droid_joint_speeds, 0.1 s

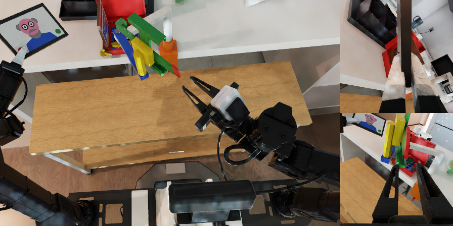R joints 58 87 -55 -30 -16 -12, 242 -4 269, 73 68 0, 66 -71 24, 23. L joints 28 115 -43 -69 -43 -55, 444 439 152, 96 -28 4, -19 -55 82, 9. Camera 6 55 705, 38 -3 -93, -6 -100 0

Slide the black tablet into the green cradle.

[0.00, 0.00, 0.00, 0.00, 0.00, 0.00, 0.76, -0.21, -0.34, 0.29, -0.01, 0.44, 0.49, 1.00]
